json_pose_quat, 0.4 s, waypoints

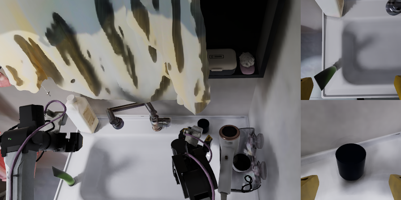R 452 -180 48, 90 -37 -25, -38 -93 1, 79. L 275 277 294, 45 1 -89, 2 -100 0, 94. Camera -100 -189 1035, 59 19 -79, 11 -98 -16
{"right": {"position": [0.452, -0.180, 0.048], "rotation": [0.122, 0.776, -0.149, 0.601], "gripper": 0.079}, "left": {"position": [0.275, 0.277, 0.294], "rotation": [0.004, -0.973, -0.009, -0.231], "gripper": 0.094}}

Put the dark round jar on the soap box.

{"right": {"position": [0.514, -0.201, 0.014], "rotation": [0.124, 0.776, -0.151, 0.599], "gripper": 0.080}, "left": {"rotation": [0.004, -0.973, -0.009, -0.230]}}
